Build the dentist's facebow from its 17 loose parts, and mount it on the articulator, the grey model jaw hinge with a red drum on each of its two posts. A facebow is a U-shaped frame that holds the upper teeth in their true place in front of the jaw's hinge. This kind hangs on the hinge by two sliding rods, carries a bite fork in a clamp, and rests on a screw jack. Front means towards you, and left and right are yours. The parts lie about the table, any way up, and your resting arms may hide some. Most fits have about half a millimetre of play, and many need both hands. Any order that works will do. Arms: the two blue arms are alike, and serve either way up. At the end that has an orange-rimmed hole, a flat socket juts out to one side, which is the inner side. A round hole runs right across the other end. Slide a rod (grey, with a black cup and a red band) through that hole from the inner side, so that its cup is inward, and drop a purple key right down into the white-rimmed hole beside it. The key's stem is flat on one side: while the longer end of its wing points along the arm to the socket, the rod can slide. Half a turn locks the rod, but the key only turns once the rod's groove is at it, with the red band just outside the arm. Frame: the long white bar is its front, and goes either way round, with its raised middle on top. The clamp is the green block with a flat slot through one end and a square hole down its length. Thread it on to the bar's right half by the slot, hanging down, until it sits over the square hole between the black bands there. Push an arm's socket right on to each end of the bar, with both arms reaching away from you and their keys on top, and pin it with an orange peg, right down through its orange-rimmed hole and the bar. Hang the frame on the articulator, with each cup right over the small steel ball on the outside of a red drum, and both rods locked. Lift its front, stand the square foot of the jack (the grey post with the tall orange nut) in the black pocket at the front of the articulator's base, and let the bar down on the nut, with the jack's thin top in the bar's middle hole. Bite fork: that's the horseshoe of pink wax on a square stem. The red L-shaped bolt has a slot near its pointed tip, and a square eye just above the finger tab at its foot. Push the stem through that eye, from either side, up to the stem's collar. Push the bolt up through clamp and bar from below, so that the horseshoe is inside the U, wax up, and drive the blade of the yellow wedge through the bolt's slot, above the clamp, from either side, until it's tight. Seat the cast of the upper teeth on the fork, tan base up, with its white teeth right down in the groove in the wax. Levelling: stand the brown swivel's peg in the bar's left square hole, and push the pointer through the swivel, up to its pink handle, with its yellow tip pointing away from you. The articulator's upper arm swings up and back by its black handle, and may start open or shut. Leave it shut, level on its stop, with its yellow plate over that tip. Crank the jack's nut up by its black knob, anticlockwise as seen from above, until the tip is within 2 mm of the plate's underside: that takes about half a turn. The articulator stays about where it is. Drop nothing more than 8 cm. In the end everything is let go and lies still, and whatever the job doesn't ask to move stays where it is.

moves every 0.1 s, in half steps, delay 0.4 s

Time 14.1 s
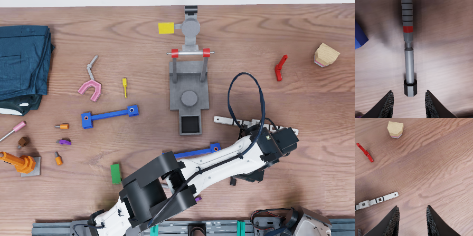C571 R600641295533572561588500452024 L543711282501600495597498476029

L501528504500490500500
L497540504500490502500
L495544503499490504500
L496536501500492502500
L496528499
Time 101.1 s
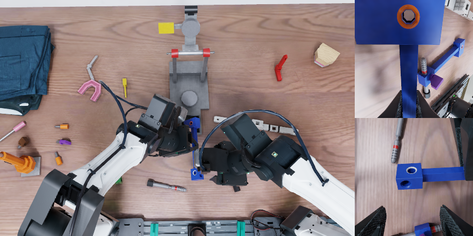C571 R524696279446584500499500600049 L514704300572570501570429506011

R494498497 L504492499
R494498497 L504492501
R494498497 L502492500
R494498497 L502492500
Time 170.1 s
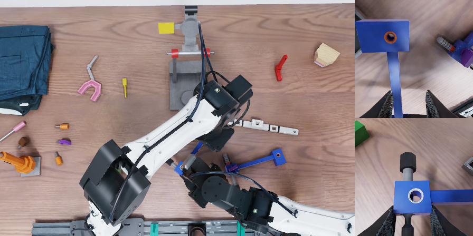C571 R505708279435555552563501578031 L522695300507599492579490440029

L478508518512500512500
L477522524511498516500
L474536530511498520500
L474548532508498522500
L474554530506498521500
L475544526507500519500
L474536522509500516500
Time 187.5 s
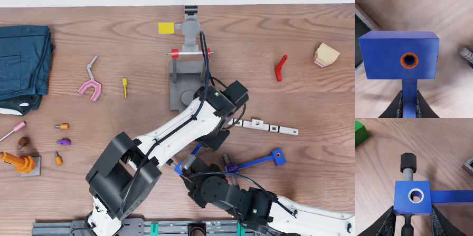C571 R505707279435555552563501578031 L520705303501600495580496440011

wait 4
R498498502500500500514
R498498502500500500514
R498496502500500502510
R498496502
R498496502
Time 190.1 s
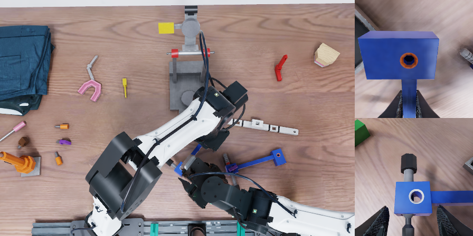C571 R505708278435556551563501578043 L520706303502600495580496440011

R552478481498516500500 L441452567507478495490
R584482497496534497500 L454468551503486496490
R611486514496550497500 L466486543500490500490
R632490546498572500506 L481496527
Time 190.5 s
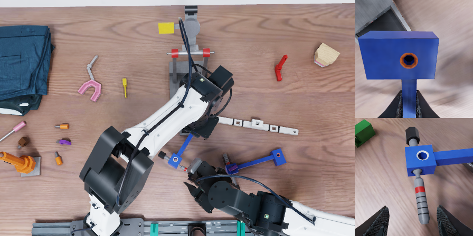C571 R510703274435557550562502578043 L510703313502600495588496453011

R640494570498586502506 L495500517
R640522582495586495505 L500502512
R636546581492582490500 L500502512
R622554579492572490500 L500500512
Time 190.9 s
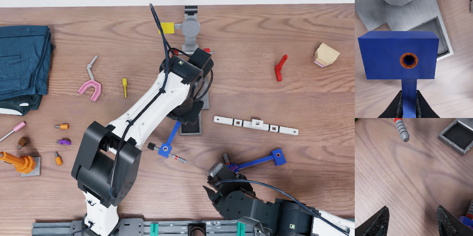C571 R526701273447562558575502566046 L503699319503600495592496461011

R608552578490568490500 L500500512
R581534590493558495500 L500500512
R564524597496552497500 L500500512
R548522586497542495500 L500500510
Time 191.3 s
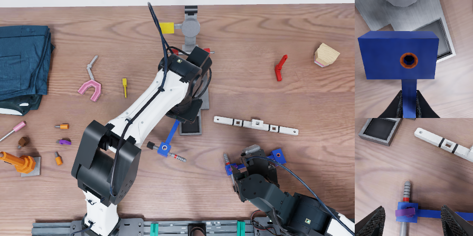C571 R547706287481565574597502524051 L503700319502600495592496461011

R535518575499536496500 L500500510
R520510560502526498500 L500500512
R511506551504522499500 L500502510
R508496532504514499500 L500500512
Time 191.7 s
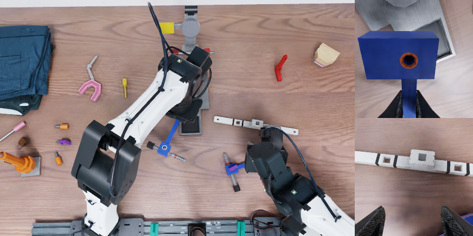C571 R558712303506568573600501491051 L503700319502600495592496461011

R508490522505512497500 L500500510
R503478517507506497500 L497494506500498500490
R495472515509502497500 L492488499502496498490
R495474515509500497500 L492488499
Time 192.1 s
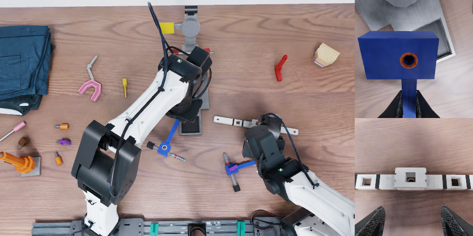C571 R558717310513569571598500483051 L503700319502600495592496461011

R499476514509502497500 L492488499
R499478514507502497500 L494486501
R500478512507502497500 L495486503
R499478514507502497500 L495486503
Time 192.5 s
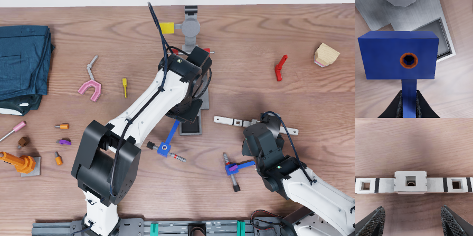C571 R558716310513569572598500482051 L503700318502600495592496461011

R499478514507502497500 L495486503
R499478514509502497500 L494486501
R499478514507502497500 L494486501
R500478512507502497500 L496486501
R502478513507502497500 L496488501
R502478513507502497500 L495490503
R500478512507502497500 L497490504
R500480512507502497500 L495490503
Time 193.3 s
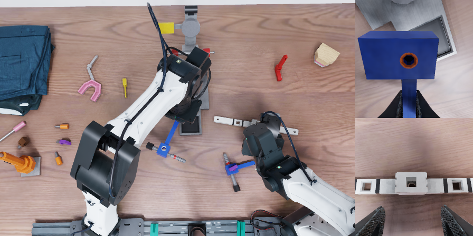C571 R558716311513568572598500482051 L503700318502600495592496461011

R502480513507502497500 L498490502
R502480513507502497500 L498490502
R502480513507502497500 L498490502
R502480513507502497500 L496490501
R502480513507502497500 L496490501
R500480510507502497500 L498490502
R501486508 L498492502
R502494502 L498494502
L498494502
L498494502
L498492502
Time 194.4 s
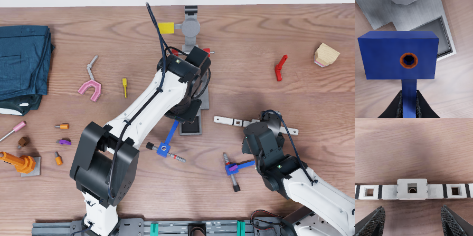C571 R558714312514566574598500481051 L503699318503600495592496462011

L498494502
L498494502
L498494502
L498494502
L498494502
R503516509496500501500 L498494502
R507532518493500503500 L498494502
R508542526493500503500
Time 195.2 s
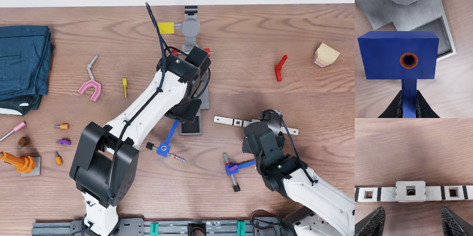C571 R559713312515566574598500481051 L503699318503600495592496462011

R508546524493498503500
R505538517493498503500
R506534511491498503500
R507528507493498503500
R504522509
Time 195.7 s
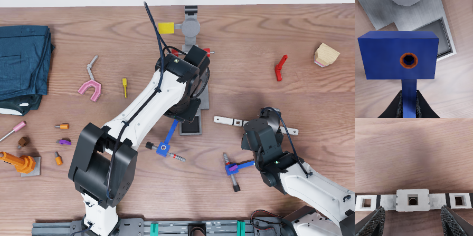C571 R559717317514565574598501481051 L502698319503600496592496462011

R503520505
R504520501494500501500
R504516501
R504512501
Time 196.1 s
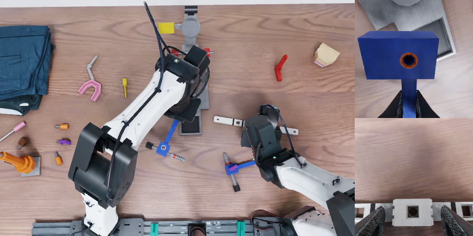C571 R559720319514566574598501481051 L502698319503600496592496462011

R502504500500500502500
R498496502502500500500
hold
R504496503
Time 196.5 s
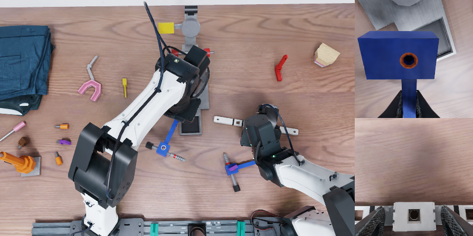C571 R559720319513566574598500482051 L502698319503600496592496462011

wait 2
R502498500502500500460
R502500500502500500460
R502500500500500502467
R502500500500500502466
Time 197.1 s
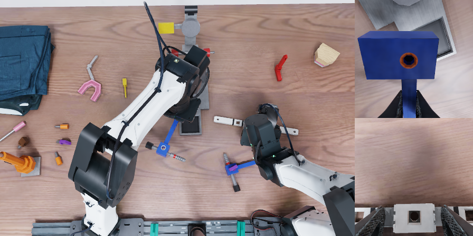C571 R559720319514566574598500482051 L502698319503600496593496462011

R502500500500500502466
hold
hold
hold
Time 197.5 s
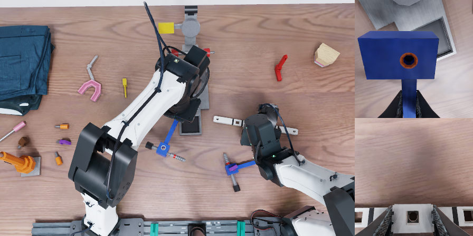C571 R559720319514566574598500482034 L502698319503600496593496462011

hold
hold
hold
hold
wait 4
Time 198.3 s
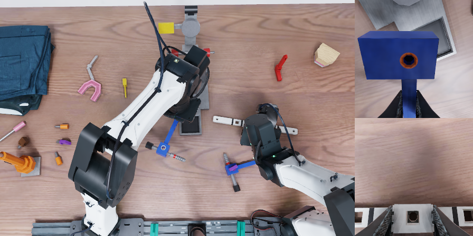C571 R559720319513566574598501482034 L502698319503600496593496462011

R503482496 L501500472499516496490
R503462494498500498490 L502498445497534491490
R504450501496498497490 L510496408494558487490
R500446510496494499490 L525496393491578480490
R501460504483478491490 L546498382490592474490
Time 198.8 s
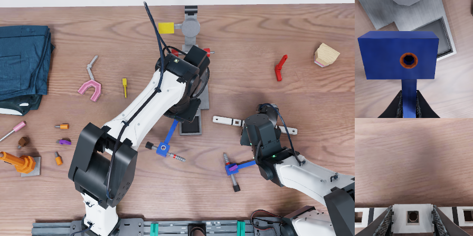C571 R559720318513567573598500483034 L502698318503600496592496462011

R501472496470464484490 L560500381489600472490
R498482489457448480490 L568500384487602469490
R492486488450434483490 L572500385485602469490
R490486488449424491490 L584500395486602467490
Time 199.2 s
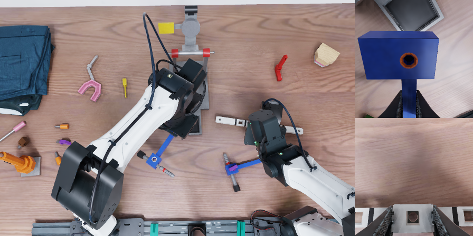C571 R561713317513571569599496485034 L502695303508599491577488437011

R486488485448418497490 L595500403486602465490
R485486483452412510490 L604500409486600463490
R482484485458410521490 L611500414485600461490
R481482482465410534490 L611504424484592463490
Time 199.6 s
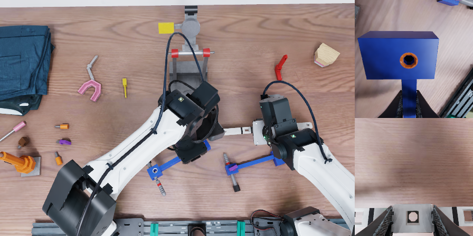C571 R564709312507587548598486512034 L512693287516597481536476410011

R479480482470408543490 L611506435484586465490
R477480484481416551490 L595508456487566471490
R475480489490424557490 L580512472490550478490
R475484491499440553490 L550514481490532488490
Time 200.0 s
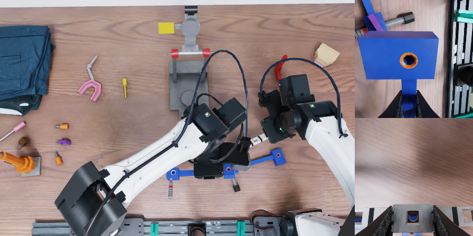C571 R568704308488597520587500549034 L527691275521593468486471405011

R476486496504452547490 L530514481491520492490
R478492500506468534490 L518516481491514496490
R479496502504480523490 L514516480492510499490
R481494505504486511490 L505510485492506499490
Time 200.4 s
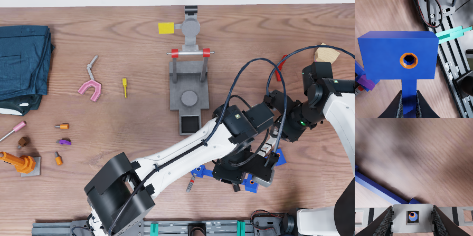C571 R569700305462593500562525574034 L538691272522589461459472413011

R483492505505490505490 L496504487492500499490
R486494501503492505490 L496504487492500501490
R488496500501496504490 L497506483492502501490
R488496500 L499504482492502499490
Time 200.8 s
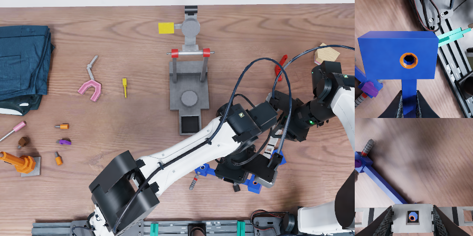C571 R568699305453588498549528582034 L539691272522589460457472414011

R488496500 L499504484492502499490
R488496500 L499506484492502499490
R488496500 L499504484492502499490
R488496500 L499504484492502499490
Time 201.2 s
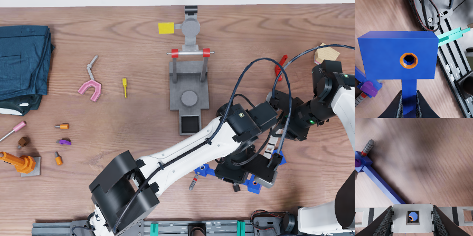C571 R568699305453588499548527583034 L539691272522589460457472414011

R490496500 L499504484492502499490
R492498501 L499504484492502499490
R496498501 L499504484492502499490
L501504486494502499490
L502502490
L503500494
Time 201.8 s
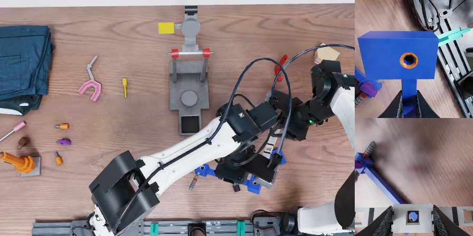C571 R567698305452588499548527584034 L538691271522589459457471415011

L503500496
hold
hold
hold
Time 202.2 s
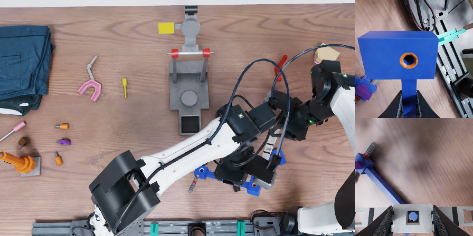C571 R567698305452588499547528584034 L538691270522587457457469415011

hold
L507512518504504503490
L512522537508508503490
L513522539506508503490
L514528537505506505490
L505528529503502507490
L506522525503502505490
L504520523503502505490
L504520521503500505490
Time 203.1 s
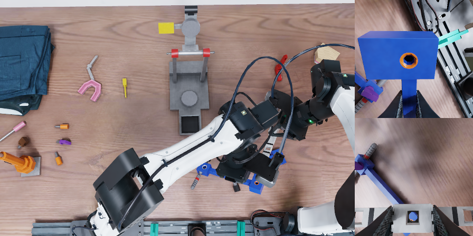C571 R567698306451587499547527584034 L540691273521588457454470416011

L500510510501498504490
L493502503500496502490
L495502503
L495502503
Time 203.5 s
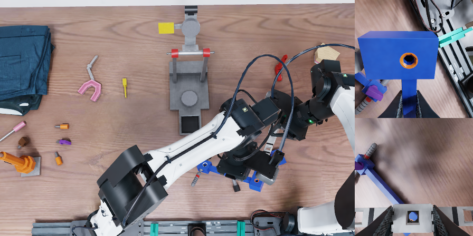C571 R567698306451587499547527584034 L540692274521588457453470417011

L497502506
L497502506
L497500506
L495502503
L497500506
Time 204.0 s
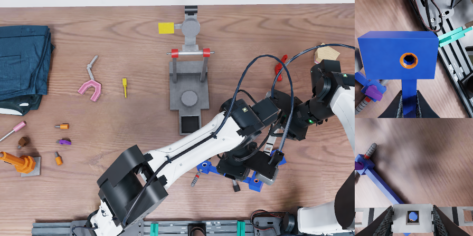C571 R567698306451587499547527584034 L540692274521588457454470416011

L497502504
L497500506
L497500506
L497500506
L497500506
L497500506
L504508511500496502490
L510516514499498504490
L510516512
L512516512
L510516512
L510516512
L510518512
L510518510
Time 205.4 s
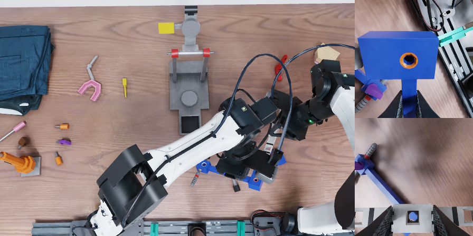C571 R567698306451587499547527584034 L540692274521588457455470416011

L503512505
L496504501500500502490
L496504501
L496504501
L498504502
L498504502
L498504500
L498504500
L498504500
L498504500
L498504502
L498504502
L498504500
L498504502
L498504502
L503512505
L510520510497500504490
L508520510
L508520510
L509518508
L511516508
L511516508
L511516508
